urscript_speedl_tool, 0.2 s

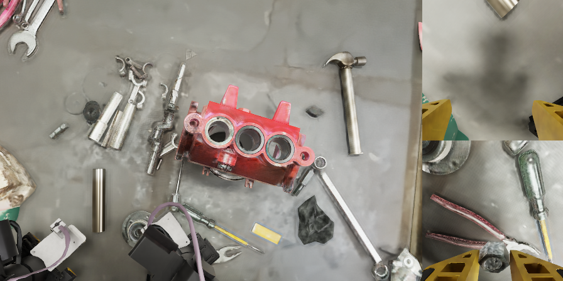R 3 701 -166, 0 100 0, 77 0 64, 23. L -274 698 -179, 1 100 -2, 74 -2 -68, 69. Camera 808, 7 99 10, 100 -7 0

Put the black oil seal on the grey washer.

speedl(in_tool([0.106, -0.074, -0.015, -0.01, -0.01, 0.00]), a=5) # right
rq_move(232) # right
speedl(in_tool([-0.067, -0.033, -0.006, 0.00, 0.01, 0.39]), a=5) # left
rq_move(66) # left
